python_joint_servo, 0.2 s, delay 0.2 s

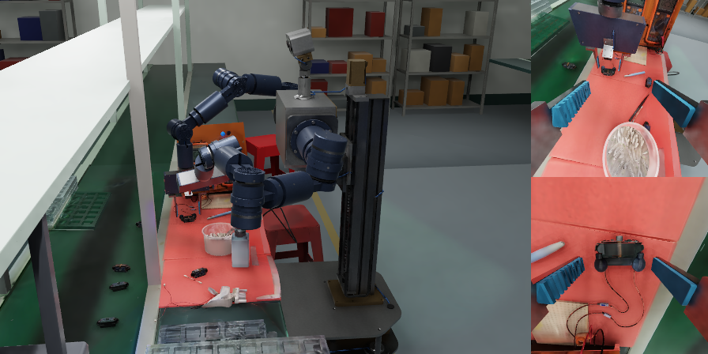R joints 12 121 87 41 12 59 -76, 489 -51 31, -1 3 -100, 99 16 0, 80. L joints -12 45 10 -120 -111 34 7, 429 125 191, 8 -79 -61, -97 -21 14, 75. Torso joints 429. Base. Camera 356 1809 844, -8 -94 -34, -100 8 0
right.servo_j([0.207, 2.107, 1.519, 0.721, 0.216, 1.031, -1.320])
right.gripper.move(0.080)
left.servo_j([-0.207, 0.786, 0.171, -2.098, -1.929, 0.585, 0.130])
left.gripper.move(0.075)
torso.move(0.429)
base.move(0.000, 0.000, 0.000)

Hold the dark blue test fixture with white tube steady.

right.servo_j([0.176, 2.094, 1.544, 0.723, 0.173, 0.993, -1.307])
right.gripper.move(0.039)
left.servo_j([-0.205, 0.894, 0.171, -1.962, -1.912, 0.594, 0.259])
left.gripper.move(0.073)
base.move(0.000, 0.000, -0.003)
